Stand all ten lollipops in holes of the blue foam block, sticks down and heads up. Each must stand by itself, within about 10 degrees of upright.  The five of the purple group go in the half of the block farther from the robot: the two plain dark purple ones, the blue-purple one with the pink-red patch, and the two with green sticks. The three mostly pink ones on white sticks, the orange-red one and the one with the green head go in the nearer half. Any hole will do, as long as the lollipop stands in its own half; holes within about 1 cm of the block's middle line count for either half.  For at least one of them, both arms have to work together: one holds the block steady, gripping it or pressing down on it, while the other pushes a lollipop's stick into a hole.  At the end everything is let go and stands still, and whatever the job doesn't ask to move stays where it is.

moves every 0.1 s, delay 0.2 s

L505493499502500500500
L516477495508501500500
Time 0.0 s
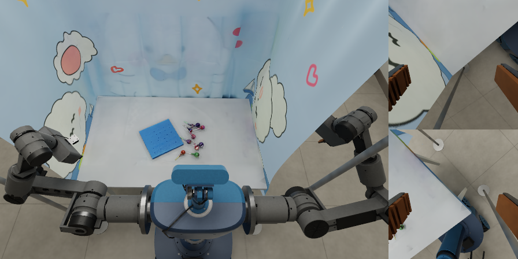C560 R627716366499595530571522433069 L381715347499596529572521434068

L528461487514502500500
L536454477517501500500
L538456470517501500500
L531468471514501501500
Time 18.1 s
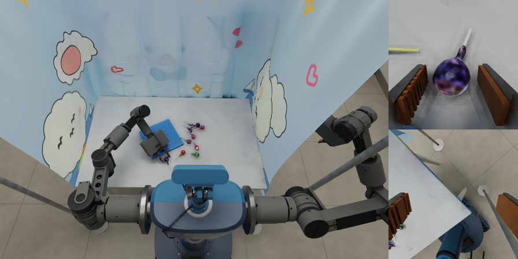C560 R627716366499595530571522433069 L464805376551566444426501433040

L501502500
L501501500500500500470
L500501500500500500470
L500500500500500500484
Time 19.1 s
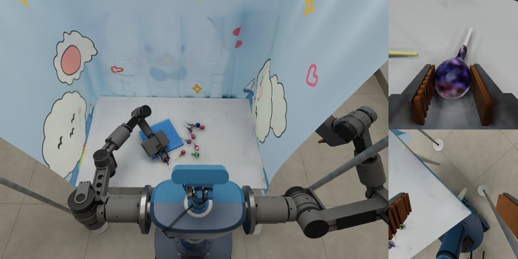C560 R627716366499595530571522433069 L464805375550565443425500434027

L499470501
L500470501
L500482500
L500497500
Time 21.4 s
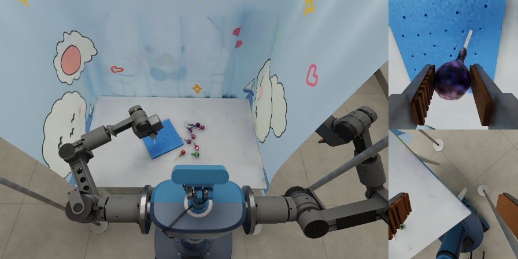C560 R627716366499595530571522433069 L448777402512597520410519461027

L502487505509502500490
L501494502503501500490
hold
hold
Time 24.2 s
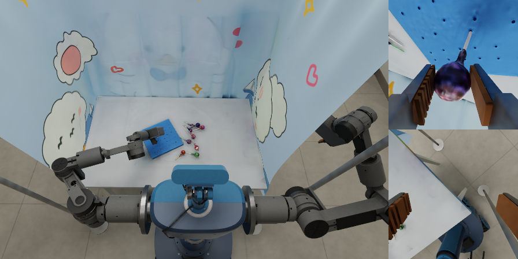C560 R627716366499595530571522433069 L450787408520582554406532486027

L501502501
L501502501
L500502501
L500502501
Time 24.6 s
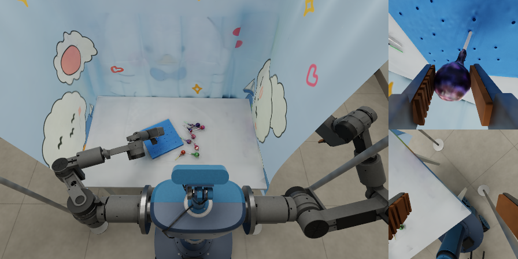C560 R627716366499595530571522433069 L450787408520582554406532486027

L500502501
L500502501
L501502501
L501502501
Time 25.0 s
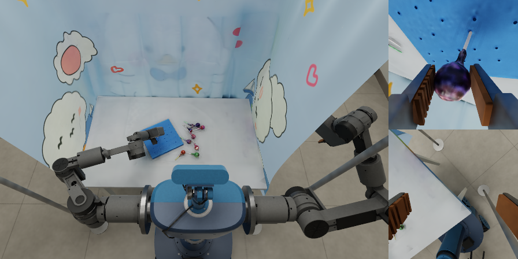C560 R627716366499595530571522433069 L450788409520582554407532485027

hold
hold
hold
hold
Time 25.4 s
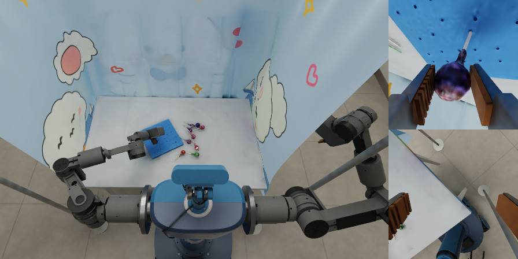C560 R627716366499595530571522433069 L450789409520582554407533485027

hold
L500501500
L500502500
L500502501
L500502501
L501502501
L500502502
L500502502
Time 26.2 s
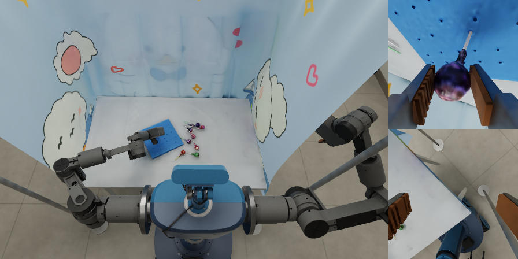C560 R627716366499595530571522433069 L450790410520582554407533485027

L500502501
L500502501
L500502501
L500503500
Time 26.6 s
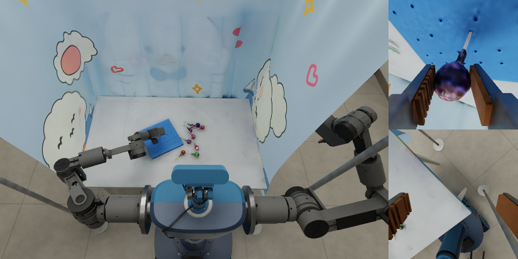C560 R627716366499595530571522433069 L450790410520582554407533485027

L500503499
L500502499
L500502500
hold
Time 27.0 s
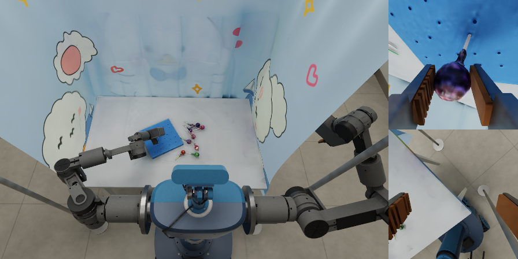C560 R627716366499595530571522433069 L450791410520582554406532486027

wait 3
L500501500
L500502500
L500503500
L500503500
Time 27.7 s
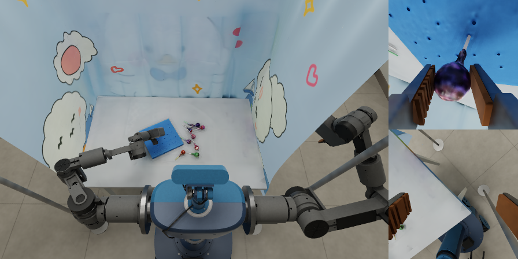C560 R627716366499595530571522433069 L450792410520582554406532486027

L500502500500500500514
L500501500500500500510
hold
hold
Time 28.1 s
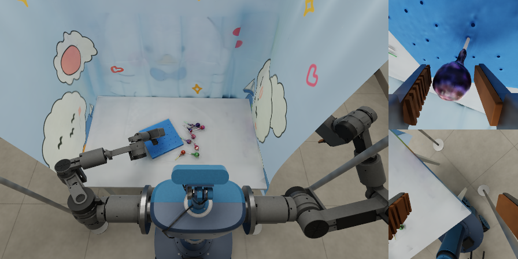C560 R627716366499595530571522433069 L450793410520582554406532486036

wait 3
L499493500
L498486500
L499476500
L499467500
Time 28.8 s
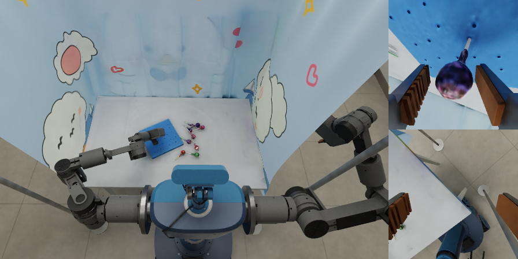C560 R627716366499595530571522433069 L450791410520582553407533486036

L500470501
L500475500
L500487500496480487500
L500497500491461475500
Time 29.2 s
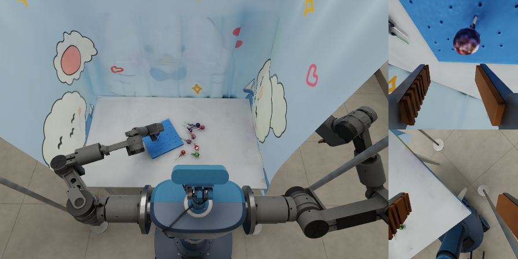C560 R627716366499595530571522433069 L450780410520582553407533485036

L500500500490458472500
L500500500490458472500
L500500500490457472500
L500500500490457472500
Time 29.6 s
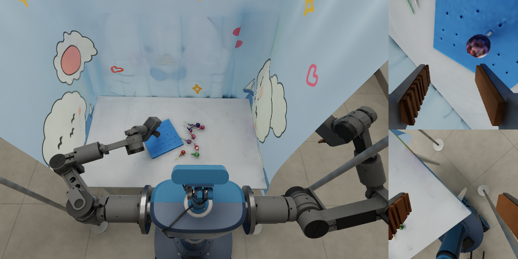C560 R627716366499595530571522433069 L450777410520582554446555437036

L500500500490458472500
L500500500490458472500
L500500500489457471500
L500500500489458471500
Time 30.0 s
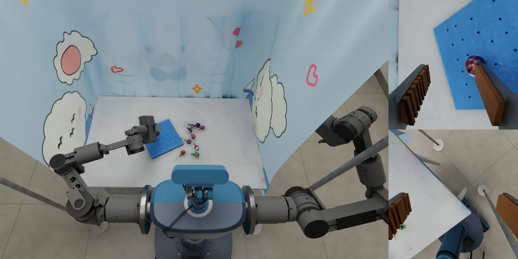C560 R627716366499595530571522433069 L450777410520582554524550417036

L500500500490457472500
L499500500490457472500
L500500500494477485500
L500500500499496498500
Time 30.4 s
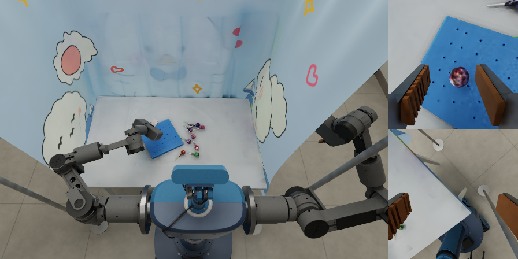C560 R627716366499595530571522433069 L450777410520582554586511451036

hold
hold
hold
hold
